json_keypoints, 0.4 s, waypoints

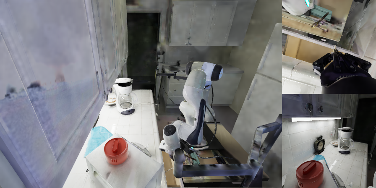R 189 259 172, -25 -7 -97, -28 96 1, 4. Camera 454 827 999, -3 -89 -45, -100 4 0
{"arm": {"points": [219.3, 267.3, 287.5, 192.7, 247.9, 171.5, 186.0, 271.0, 171.6]}}

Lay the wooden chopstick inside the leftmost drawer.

{"arm": {"points": [234.1, 258.1, 238.9, 229.4, 247.0, 119.1, 225.2, 266.7, 119.1]}}
